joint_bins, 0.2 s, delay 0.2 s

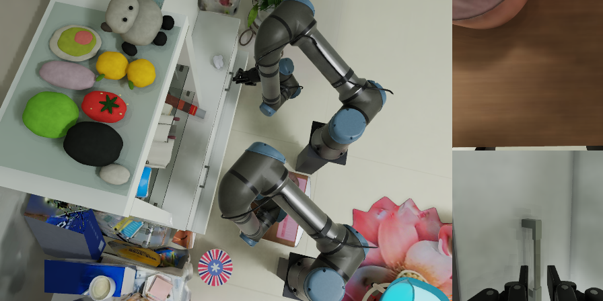R joints -118 -159 -125 56 111 69, 459 -565 213, 71 0 -71, -71 0 -71, 22. L joints -118 -158 -132 26 92 154, 279 -12 93, 7 0 -100, 2 100 0, 87. Camera 331 201 1658, 6 -26 -96, -97 -23 0

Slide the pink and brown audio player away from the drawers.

128 128 128 128 128 128 63 129 133 127 124 128 129 139
